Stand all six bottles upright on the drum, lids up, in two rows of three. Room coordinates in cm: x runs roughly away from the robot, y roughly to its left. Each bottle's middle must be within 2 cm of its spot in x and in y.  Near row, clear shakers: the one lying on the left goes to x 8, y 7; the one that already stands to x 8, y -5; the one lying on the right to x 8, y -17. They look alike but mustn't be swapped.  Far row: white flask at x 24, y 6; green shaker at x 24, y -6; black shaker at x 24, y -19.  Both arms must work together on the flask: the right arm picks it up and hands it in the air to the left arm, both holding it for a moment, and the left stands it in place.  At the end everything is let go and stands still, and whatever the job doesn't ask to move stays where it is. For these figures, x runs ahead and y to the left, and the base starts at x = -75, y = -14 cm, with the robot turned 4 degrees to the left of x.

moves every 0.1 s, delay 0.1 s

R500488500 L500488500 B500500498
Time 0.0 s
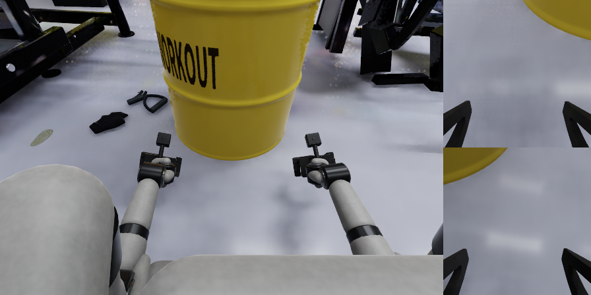C546 R583653382510564576598479504089e575601264 L447653382486565575598521500090e456600264

R498473502 L499475500
R498453504 L500456501
R499443503 L500447501
R501437504 L498442501
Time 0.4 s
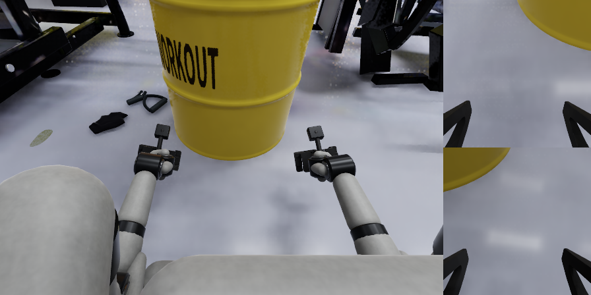C545 R582645384511566575598480503089e575604266 L447645386487566574598521498090e453603268

R502437504 L498442501e498497507
R501437504 L498440502e499495511
R500436504e503491517 L501440502
R498436505e503489520 L501439503
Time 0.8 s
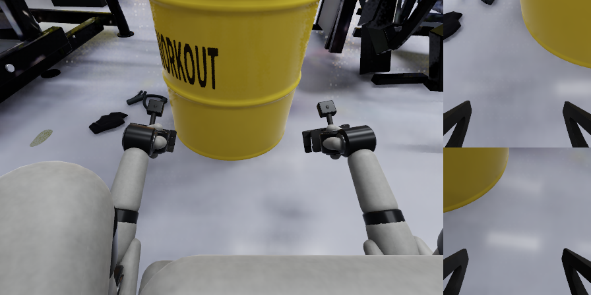C545 R583622384512566574598479502089e578601269 L446622386486566574598522498090e451601271

R498436505 L501439503
R496435505 L500439502
R496435504502499501500 L501438502
R497434504 L501438502
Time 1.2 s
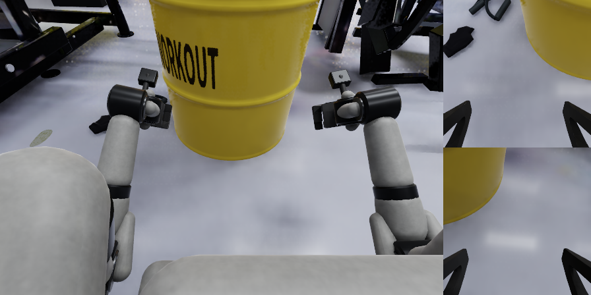C545 R584599384514566574598478501089e581595277 L447599386486566574598522499090e448595279

R496434504503498502500 L501438502
R495434504503498501500 L499437502
R502435503503498499500e521451513 L493438502503502501500e479453511
R504453502501501499500 L493457501501500501500
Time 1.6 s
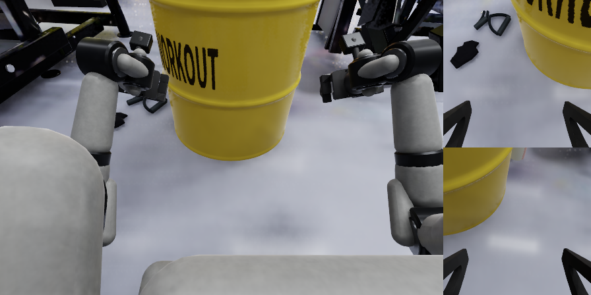C545 R582577385510565576598480503089e585584286 L448577386489564576598521497090e442584287

R501476501 L499480499498497500500
R497469500 L502475499499500499500
R493473500 L503478498498499499500
R496456502502497501500 L498459501501501500500
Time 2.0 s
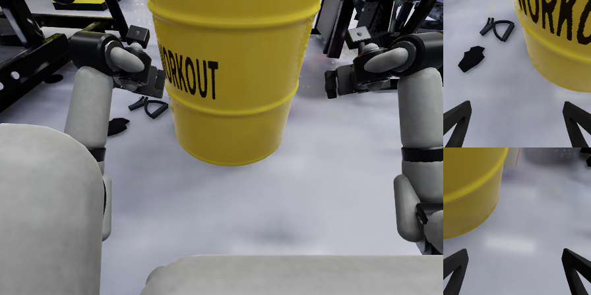C546 R582572383512564576598478502089e586580285 L445573384487564576598522498090e439580285

R497466501500499501500 L500469500499499500500
R497456502502498501500 L498458501502501500500
R497466501500501501500 L500470500500500499500
R498479501 L501484499497498499500
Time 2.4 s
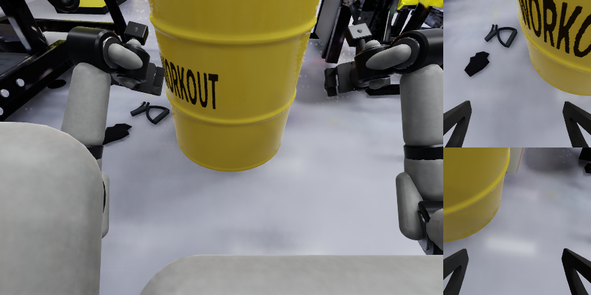C546 R583573384511564576598479504089e588581285 L447572384488563577598522498090e441580285

R497466501 L500470500500500500500
R495472500 L501475499498499499500
R496457502502497501500 L499462500501501500500
R496466501500499501500 L501470499499498499500
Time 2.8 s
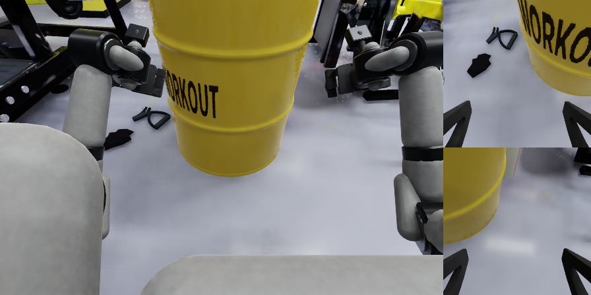C546 R582573383511564576598479503089e587581284 L445573382487564576598522498090e440580283

R497456502502498501500 L498459501502500500500
R497466501500500501500 L500470500500500500500
R498478500 L499482499497498500500
R499465500 L499469500500500500500
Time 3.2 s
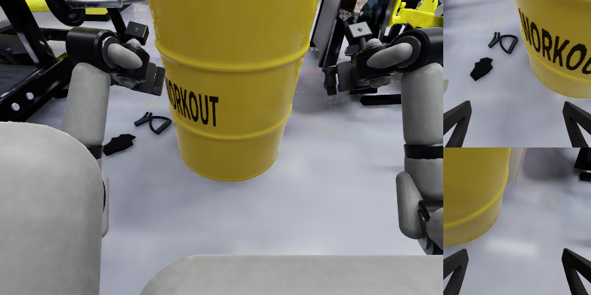C545 R583572384510564576598479504089e588580286 L446572385487563576598522498090e440580286

R497471500 L502474499498499499500
R496456503502498500500 L499462501501501500500
R497466501500500500500 L500469499499498500500
R497456502502498501500 L499459501502501500500
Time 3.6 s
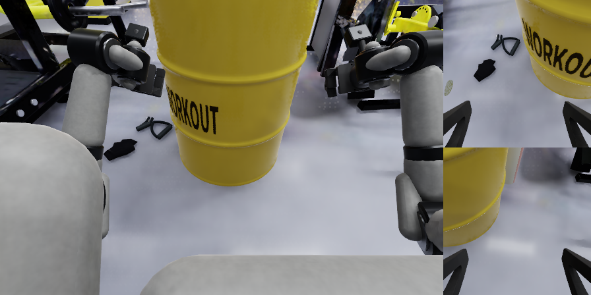C545 R583574386511564576598479503089e588582287 L447574386488564576597522497090e441582287

R497467500500501501500 L501470500500500499500
R498480500 L501482499498497499500
R499466500 L501470500500500499500
R496471500 L502475498498499499500
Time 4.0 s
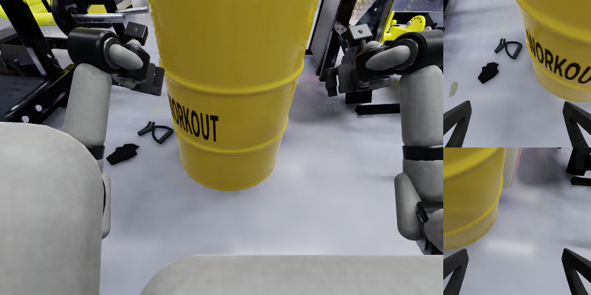C545 R583572387512564576598479502089e587579288 L446571388487563576598522498090e440579289

R496456502502498500500 L498461500501501500500
R497466501500500500500 L500469500498498500500
R498456502502498500500 L498459501501501500500
R498466500499500500500 L499468500500500500500
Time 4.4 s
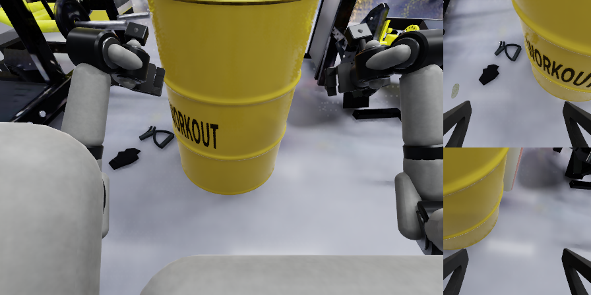C546 R585575385511564576598480504089e590583287 L448575385488564576598521497090e442583286

R497478500 L499480499498497500500
R498465500 L499470500500499500500
R496472500 L502476498498499499500
R497459502502498501500 L499460501501501500500
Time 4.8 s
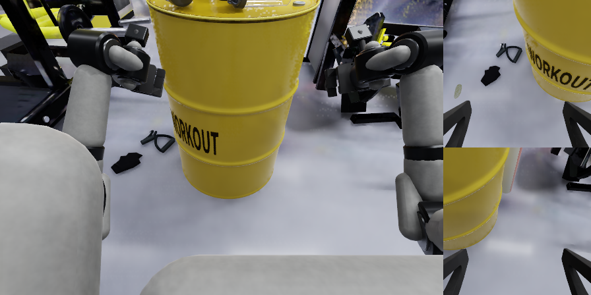C545 R584573386511564576598479504089e589580287 L447573385487564576598521498090e442580286

R497467501500501501500 L500469499499498500500
R497458502502498501500 L499459501502501500500
R497466500499500501500 L499471500500499500500
R497478500 L501483498497497500500
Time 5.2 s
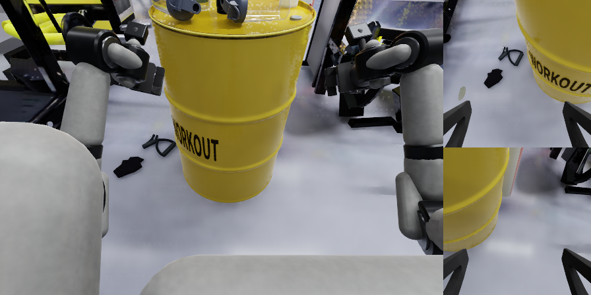C545 R582574385511564577598479504089e587582287 L445574386488563576598522497090e439582287

R497465500 L500470500500500499500
R497472500 L503474498498499499500
R497459501502499500500 L498459501501501500500
R499467500500501500500 L500469499498498500500
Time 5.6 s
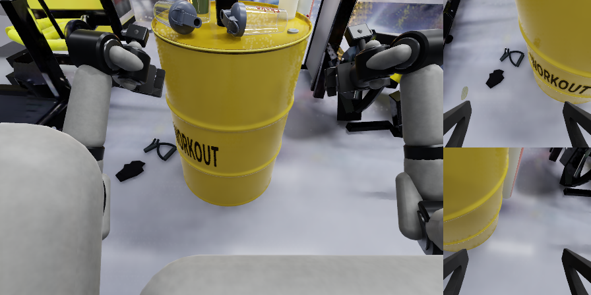C545 R582573385510564576598480504089e587581287 L446574386488564576598522498090e440581287

R498458502502498501500 L498458501502501500500
R497466500499500501500 L500470500500500499500
R497478500 L501483498497497499500
R497465500 L500470500500500500500
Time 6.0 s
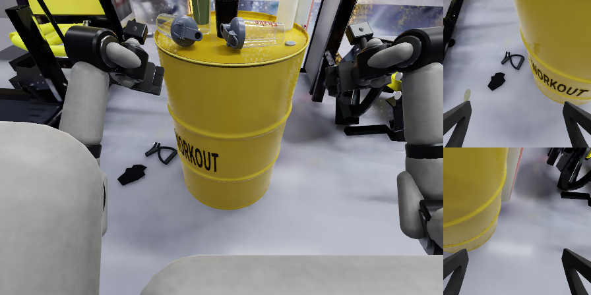C546 R584574384510564577598479504089e589581286 L446574383487563576598522499090e441581284

R496471500 L502475498498499499500
R497458502502499500500 L499460501501501500500
R498467500500501500500 L500469501500500500500
R497480500 L499480499498497500500
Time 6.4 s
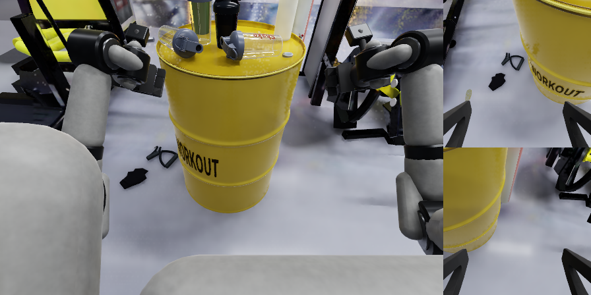C545 R582571387511564576598480504089e587579288 L446572387489564576598521497090e440580288

R498466500 L499469500501499500500
R495471500 L502475499498499499500
R496456502502498501500 L500461501501501500500
R497466501500500500500 L501469499499499499500
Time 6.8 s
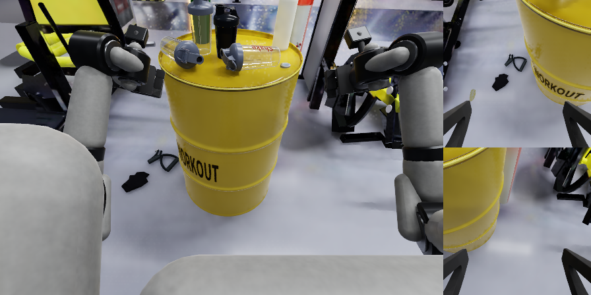C546 R583575387511564576598480504089e588582288 L446575387487564576598522499090e441582288

R498456502502498500500 L499459501502501500500
R499466500500501500500 L499471500500500500500
R498478500 L500483498498498500500
R498465500 L501469500500500499500
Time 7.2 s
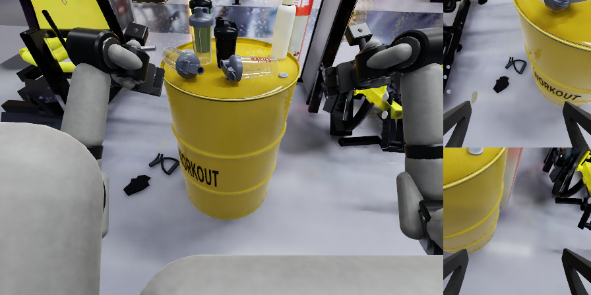C546 R583575383512564576598479503089e588582285 L446575384487563576597522498090e440582285

R495471500 L502474499498499499500
R496456502502498501500 L499460501501501500500
R497466501500500501500 L499468499499498500500
R497455502502498501500 L498458501502500500500
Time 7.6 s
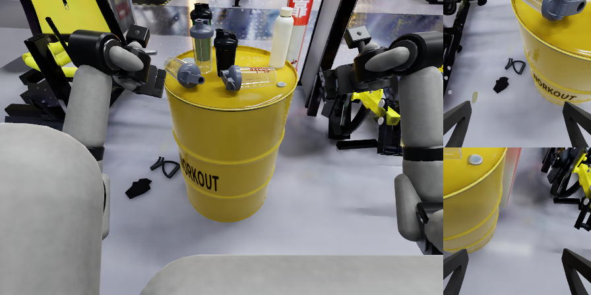C546 R582577384511564576598480504089e587584286 L446577384488564576598521497090e440584285

R498465501500501500500 L499470500500499500500
R499478500 L500483499498497500500
R499466500 L499470500500500500500
R495472500 L503475499498500499500
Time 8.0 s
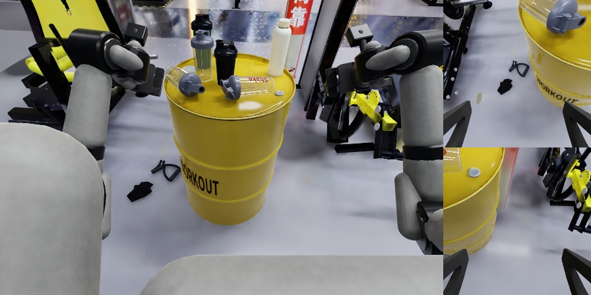C545 R584574384513564576598479502089e588581286 L446574385487564576598522498090e441581286

R496456502502498501500 L499460501501501500500
R497466501500499501500 L500468499499498500500
R497469495502494503500 L499470494501504497500
R500470489505489506500 L500473488503510493500
